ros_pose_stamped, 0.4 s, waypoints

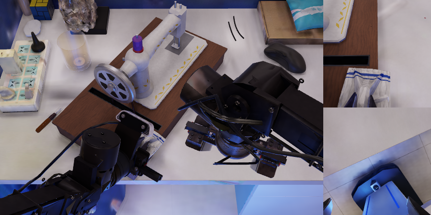R 262 -172 173, 18 -14 -97, -58 -82 1, 79. L 369 -22 78, 63 -58 -52, -68 -73 -2, 14. Camera 0 0 745, 56 -10 -82, -18 -98 -1
right_pose: {position: {x: 0.2618, y: -0.1725, z: 0.1727}, orientation: {x: 0.947, y: -0.300, z: 0.108, w: 0.040}}
right_gripper: {position: 0.0789}
left_pose: {position: {x: 0.3686, y: -0.0217, z: 0.0779}, orientation: {x: 0.809, y: -0.323, z: 0.460, w: 0.171}}
left_gripper: {position: 0.0135}

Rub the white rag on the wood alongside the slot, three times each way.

right_pose: {position: {x: 0.2618, y: -0.1725, z: 0.1726}, orientation: {x: 0.947, y: -0.299, z: 0.109, w: 0.040}}
right_gripper: {position: 0.0792}
left_pose: {position: {x: 0.3969, y: 0.0184, z: 0.0650}, orientation: {x: 0.821, y: -0.325, z: 0.435, w: 0.175}}
left_gripper: {position: 0.0000}
